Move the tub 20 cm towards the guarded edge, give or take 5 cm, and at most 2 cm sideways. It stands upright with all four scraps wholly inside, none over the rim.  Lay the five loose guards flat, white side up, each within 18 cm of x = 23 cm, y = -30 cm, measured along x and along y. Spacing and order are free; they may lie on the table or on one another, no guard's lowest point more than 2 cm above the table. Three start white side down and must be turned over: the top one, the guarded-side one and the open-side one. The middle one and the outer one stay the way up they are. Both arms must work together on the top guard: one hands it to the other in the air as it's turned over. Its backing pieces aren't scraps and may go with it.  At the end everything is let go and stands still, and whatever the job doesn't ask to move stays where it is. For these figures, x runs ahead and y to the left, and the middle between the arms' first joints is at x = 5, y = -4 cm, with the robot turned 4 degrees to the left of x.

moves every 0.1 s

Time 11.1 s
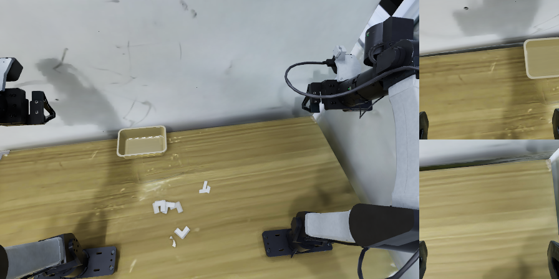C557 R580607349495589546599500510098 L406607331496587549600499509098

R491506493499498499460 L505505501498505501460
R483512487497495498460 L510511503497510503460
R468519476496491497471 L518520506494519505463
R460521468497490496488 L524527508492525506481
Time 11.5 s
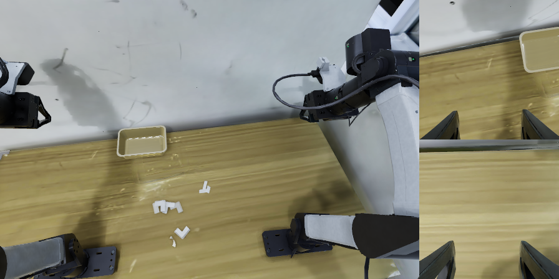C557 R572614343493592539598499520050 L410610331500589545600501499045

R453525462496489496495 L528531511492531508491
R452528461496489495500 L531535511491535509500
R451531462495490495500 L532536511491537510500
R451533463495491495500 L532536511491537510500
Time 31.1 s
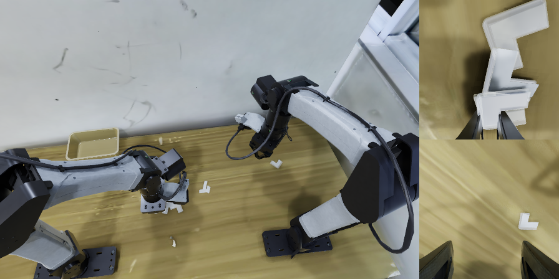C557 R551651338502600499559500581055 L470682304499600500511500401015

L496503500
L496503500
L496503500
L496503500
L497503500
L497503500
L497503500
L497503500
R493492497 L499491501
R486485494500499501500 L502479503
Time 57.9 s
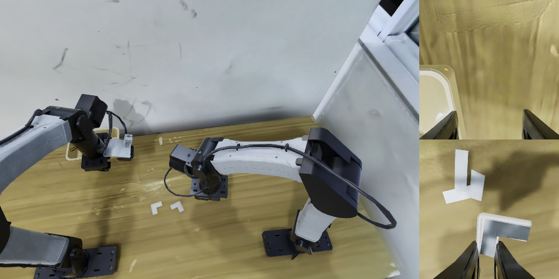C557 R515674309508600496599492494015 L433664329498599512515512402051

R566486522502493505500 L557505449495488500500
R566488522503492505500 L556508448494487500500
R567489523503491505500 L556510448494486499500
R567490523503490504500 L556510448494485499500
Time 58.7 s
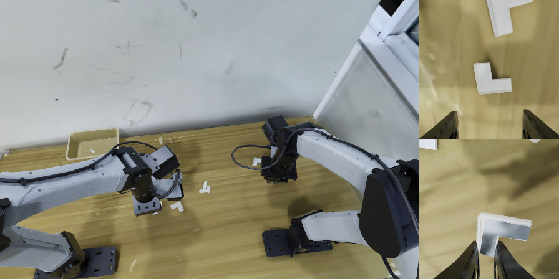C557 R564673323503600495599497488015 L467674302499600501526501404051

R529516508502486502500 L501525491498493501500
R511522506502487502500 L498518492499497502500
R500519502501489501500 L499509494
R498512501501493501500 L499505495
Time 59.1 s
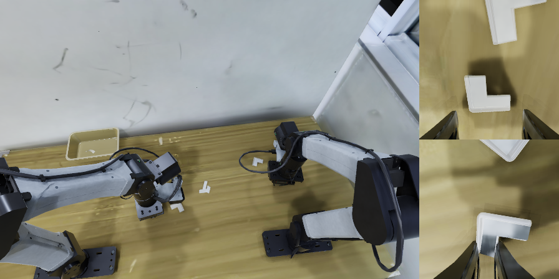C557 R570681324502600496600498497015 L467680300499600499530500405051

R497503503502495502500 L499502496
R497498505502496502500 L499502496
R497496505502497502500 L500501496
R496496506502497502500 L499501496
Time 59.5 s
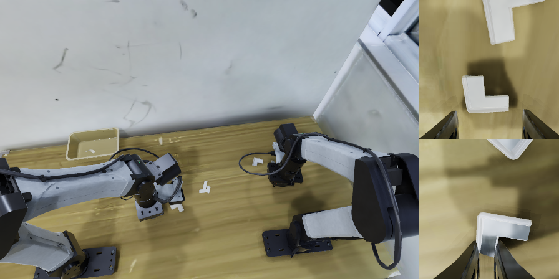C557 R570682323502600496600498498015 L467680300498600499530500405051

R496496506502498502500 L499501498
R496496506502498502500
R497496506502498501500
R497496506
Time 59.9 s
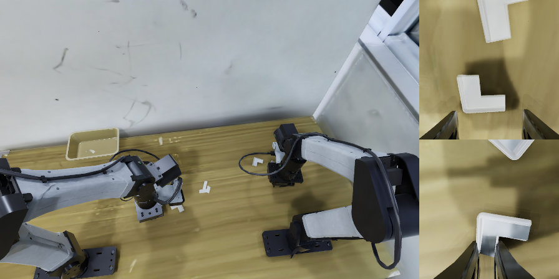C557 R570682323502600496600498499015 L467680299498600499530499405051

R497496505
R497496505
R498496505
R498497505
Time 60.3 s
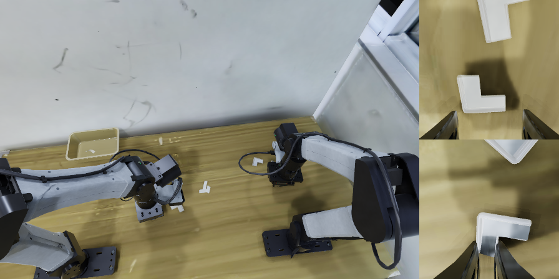C557 R570682324502600496600498500015 L467680299498600499530500405051

R498498503
R499499502
hold
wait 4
R500499500500500500522 L501503501500499500500
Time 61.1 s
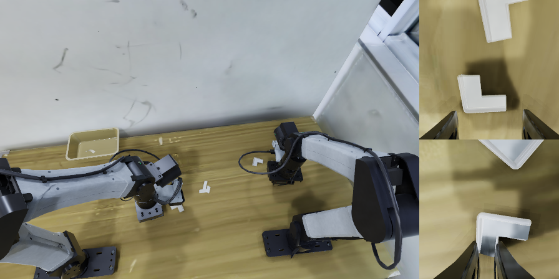C557 R569682325502600497600498500020 L467680299498600499530500405051

R500499500500500500522 L501505503
R500500500500500500512 L500507503500498500500
L499509502499497501500
L498511501498497502500
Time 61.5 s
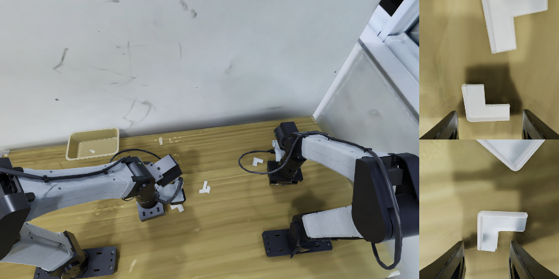C557 R569682325502600497600498500037 L468682300500600501531501405051

L497510500498497502500
L495509499498498502500
L495507498498498502500
L496505499
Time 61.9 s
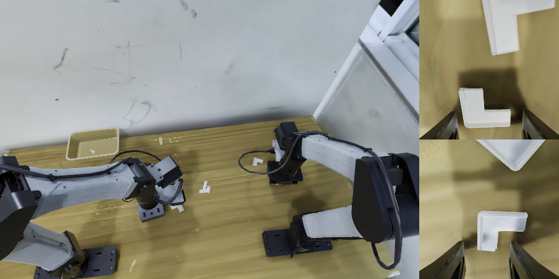C557 R569682325502600497600498500037 L468683300499600500532501405051

L497505500
L497504500
L497504500
L497504500
L497504500
L497504500
L497504500499498501495
L497504500499498501495
L497504500499499501494
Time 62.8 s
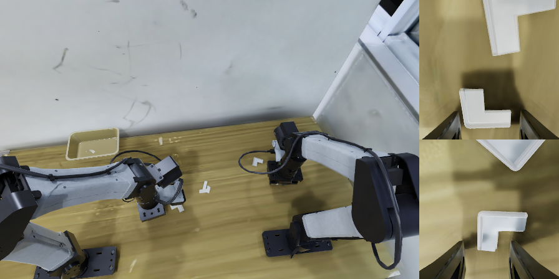C557 R569682325502600497600498500037 L468683300499600501532501405046

L497504499499499502494
L497504499498499502494
L497504499498499502494
L497504499498499502494
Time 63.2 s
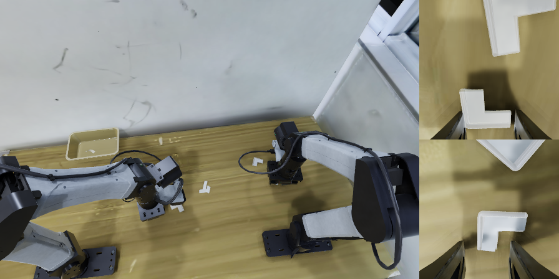C557 R569682325502600497600498500037 L468683300499600501532501405038

L497504499499499502494
L497504499499499502494
L497504499498499501494
L497504499498499501494
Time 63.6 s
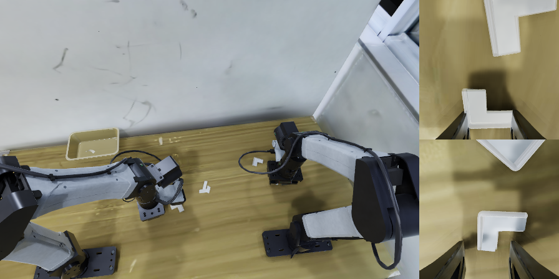C557 R569682325502600497600498500037 L468683300499600501532501405034

L497504499499500501495
L497504499499500502507
L497504499
L497504499
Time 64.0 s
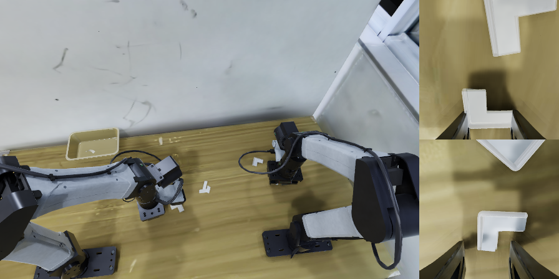C557 R569682325502600497600498500037 L468683300499600501532501405034

L497504499
L497504499
L497504499
L497504498
L497504498
L497504499
R499487499 L499492500
R499475499 L502480502
R491461505506496507500 L510466508500500490500
R483454513513491513500 L522455517503499477500
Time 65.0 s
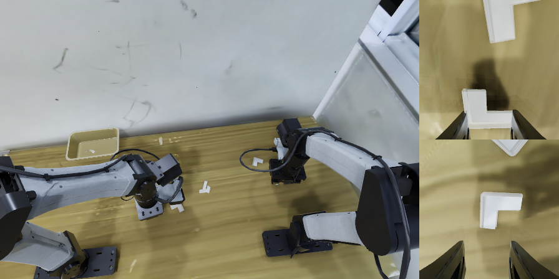C557 R568674324499600498600501501037 L467679300500600499533499406034

R473454512517485521500 L530448521503500466500
R466456511519480526500 L538446522502502460500
R462457509520477529500 L542447522501504457500
R459456507520476530500 L544446521501505456500
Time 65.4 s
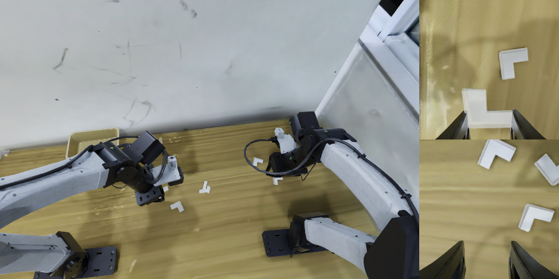C557 R559662326474595515595523521037 L476667308535593503535490407034

R457454508521475531500 L545444520501506455500
R456452509522474531500 L545442518501506455500
R456450509523474532500 L543441516501507455500
R456448507523474532500 L540441513499506455500
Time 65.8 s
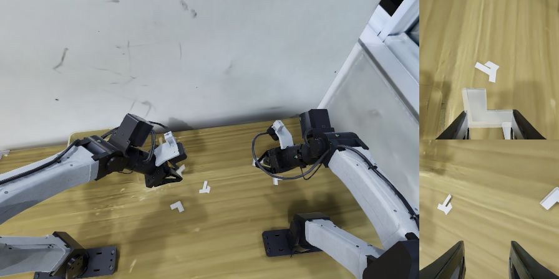C557 R547650329442578524577542548037 L490651319574567509527484405034

R456446506523475533500 L535445509496506456500
R457445504523475533500 L531452505492507458500
R458445502522475533500 L526462502489507464500
R459447498521474533500 L521472500486507469500
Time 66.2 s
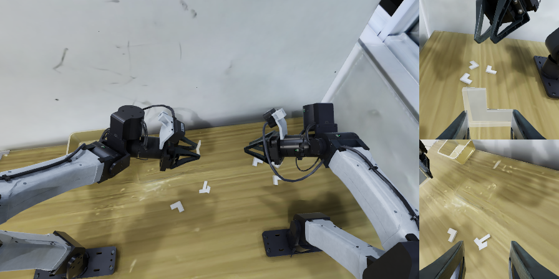C557 R535634334416548526549543576037 L503633327597523510514484402034

R458452494518473533500 L515481499484506477500
R460458490513473532500 L512489498483506484500
R463471485505474528500 L508495498485505490500
R467482483497476523500 L506497499489504494500
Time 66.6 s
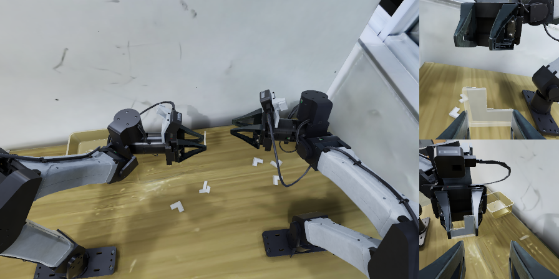C557 R521616336401509512513515598037 L506627329600503507507475404034

R470501484486482513500 L504500497491504497500
R473517488477489504500 L503501496495503499500
R479520494480495500500 L502500495497503500500
R484515499487499499500 L502499495499503500500
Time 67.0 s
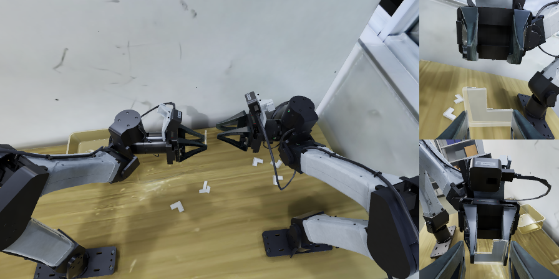C557 R513616332400501496496524597037 L507628330600502506507469405034

R492512502490502499500 L502499495
R496510504493503499500 L502499495
R499508504494503499500 L501499496
R499508503495502499500 L501499497
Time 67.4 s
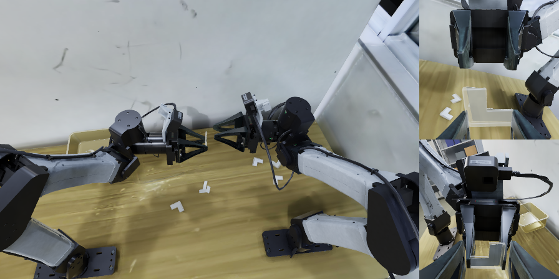C557 R512617332400501496497527596037 L507628329600502504505469405034

R499508503495502499500
R499508502496502499500
R499507502497501499500
R499504501
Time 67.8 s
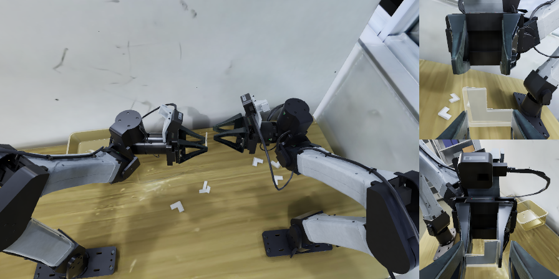C557 R511619332400501497498530595037 L507628328600502504504468405034

R499502501
hold
hold
hold
R497501500
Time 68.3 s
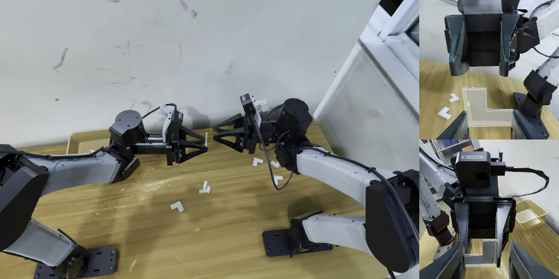C557 R511619333400502498498530595037 L507628328600502504504468405034

R493502499499500501500
R491503500
R492504501
R492504502
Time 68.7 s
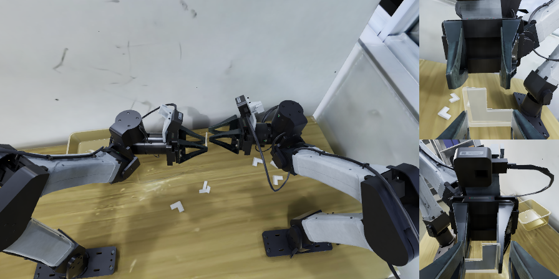C557 R508620332400501497497531595037 L507628328600502504504468405034

R494502501
R493502501
R493502501
R495502501
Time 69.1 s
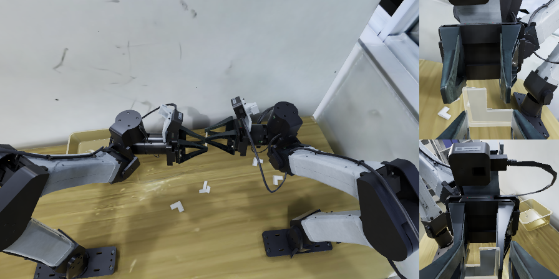C557 R506622332400501497497532595037 L507628328600502504504468405034

R498500502
hold
hold
hold
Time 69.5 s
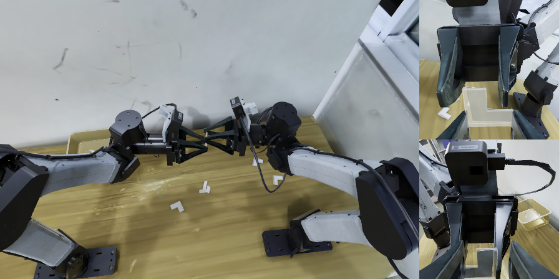C557 R506622332400501498498532595037 L507628328600502504504468405034

hold
hold
hold
R500500500500500500495
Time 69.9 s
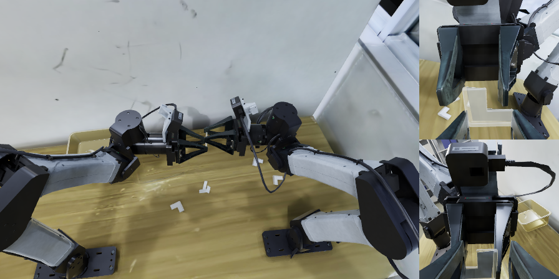C557 R505622332400501498498531595036 L507628328600502504504468405034

R500500500500500500495
R500500500500500500492
R500500500500500500492
R500500500500500500492
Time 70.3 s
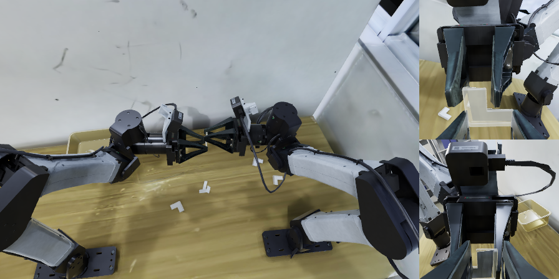C557 R505622332400501498498531595025 L507628328600502504504468405034

R500500500500500500492
R500500500500500500492
R500500500500500500492
R500500500500500500492
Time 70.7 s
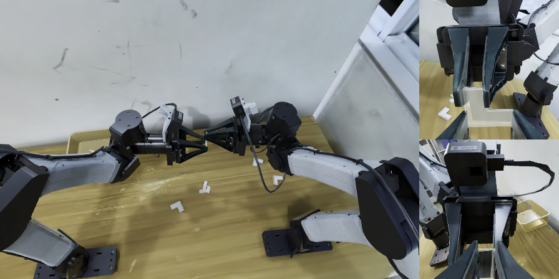C557 R505622333400501498499531595015 L507628328600502504504468405034

R500500499500500500493
R500500499500500500494
R500500499500500500495
R500500499500500500506
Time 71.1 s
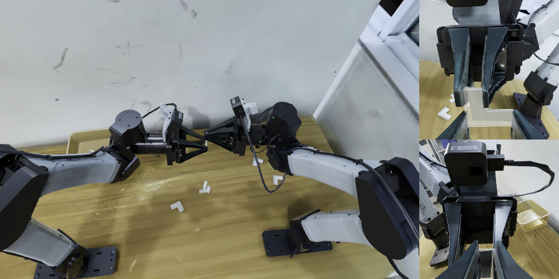C557 R505622333400501498499531595014 L507628328600502504504468405034

hold
hold
hold
hold
L500500500500500500514
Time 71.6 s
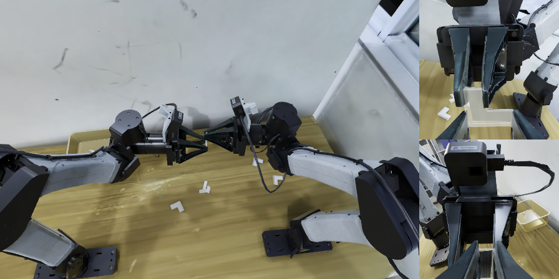C557 R505622333400501498499532595014 L507628328600502503504468405037

L500500500500500500513
L500500500500500500507
R501498501
R501498501
R501498501
R501498501
R501498501
R511498501501500499500 L490500500500500501500
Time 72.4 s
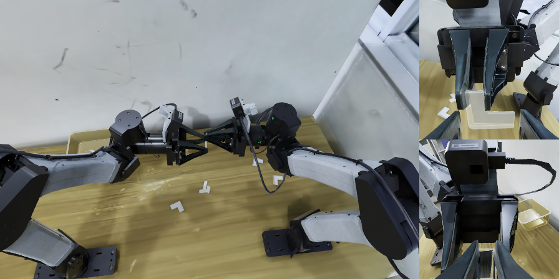C557 R506622332400502498499532595014 L507628328600502503504468405047

R522499501 L481500500500500503500
R533503501502499489500 L470504496500499513500
R538512498503498479500 L463509493500499521500
R536507498518494476500 L467510487507501525495
